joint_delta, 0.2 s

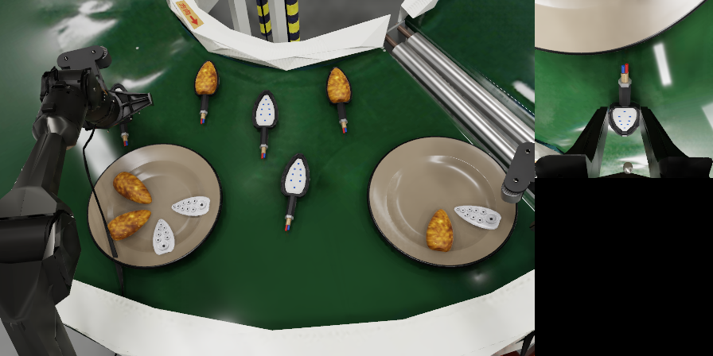R joints -7 94 -65 7 59 -75, 327 -327 73, 15 10 -98, -88 46 -9, 36. L joints 5 124 -104 5 51 -13, 530 370 55, 40 11 -91, -28 96 0, 31. Camera -12 -6 856, 46 10 -88, 4 -99 -10

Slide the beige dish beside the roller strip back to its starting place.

R494521513531511487501 L500500500500500500499
